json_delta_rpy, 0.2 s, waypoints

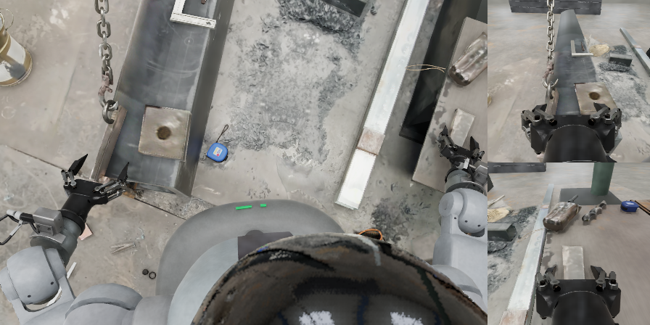R 361 -563 239, 73 -38 -57, -46 -89 0, 73. L 304 336 387, 79 -21 -57, -25 -97 2, 97. Camera 119 33 1240, 19 -1 -98, -5 -100 0

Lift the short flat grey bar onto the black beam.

{"right": {"position": {"x": 0.2, "y": -0.1, "z": 0.1}, "rotation": {"roll": 0.0, "pitch": -0.1, "yaw": 0.0}, "grip": 0.34}, "left": {"grip": 0.59}}
